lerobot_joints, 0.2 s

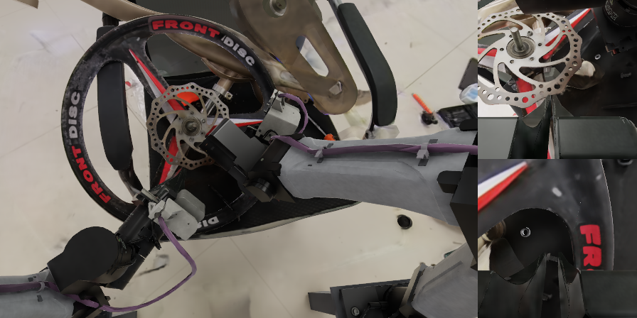R joints 49 108 57 -17 42 70, 315 -82 492, 69 -22 -69, -44 -89 -15, 12. L joints -57 94 9 82 -21 29, 250 66 584, 81 -59 -5, -53 -68 -51, 2. Camera 57 3 1044, 42 -8 -90, -9 -99 5
{"right_j1.pos": 49.1, "right_j2.pos": 108.2, "right_j3.pos": 57.5, "right_j4.pos": -16.6, "right_j5.pos": 41.6, "right_j6.pos": 70.2, "right_grip.pos": 14, "left_j1.pos": -57.1, "left_j2.pos": 93.7, "left_j3.pos": 8.5, "left_j4.pos": 82.2, "left_j5.pos": -21.2, "left_j6.pos": 29.3, "left_grip.pos": 2}

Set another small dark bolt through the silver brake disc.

{"right_j1.pos": 49.9, "right_j2.pos": 98.0, "right_j3.pos": 56.6, "right_j4.pos": -23.9, "right_j5.pos": 40.6, "right_j6.pos": 68.0, "right_grip.pos": 0, "left_j1.pos": -57.1, "left_j2.pos": 93.7, "left_j3.pos": 8.5, "left_j4.pos": 82.2, "left_j5.pos": -21.2, "left_j6.pos": 29.3, "left_grip.pos": 2}
